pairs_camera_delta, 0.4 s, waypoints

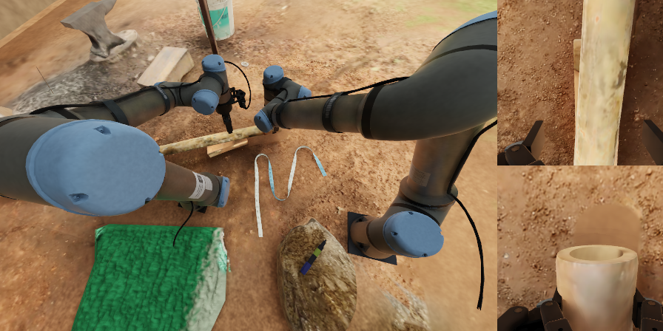R 129 -203 866, 13 43 89, 21 87 -45, 55. L -100 -196 803, 6 45 89, 27 85 -44, 87. Camera 767, -12 -42 -90

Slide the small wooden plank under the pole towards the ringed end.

R: position x=+1 y=+0 z=+0 rotation rx=+0.0 ry=+0.4 rz=-0.1 grip=+33 | L: position x=+0 y=+0 z=+0 grip=+1
